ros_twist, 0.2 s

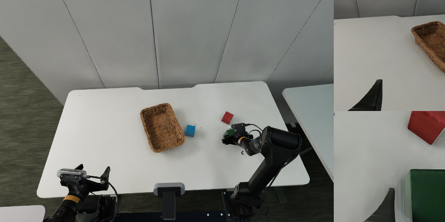R 336 -370 37, 63 7 -77, 11 -99 0, 78. L 106 280 293, 86 -14 -49, -15 -99 2, 101. Camera -91 -4 980, 54 0 -84, -4 -100 -2

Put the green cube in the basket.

right_twist: {linear: {x: 0.000, y: 0.000, z: 0.000}, angular: {x: 0.01, y: 0.03, z: 0.00}}
right_gripper: {position: 0.037}
left_twist: {linear: {x: 0.000, y: 0.000, z: 0.000}, angular: {x: 0.00, y: 0.00, z: 0.00}}
left_gripper: {position: 0.101}
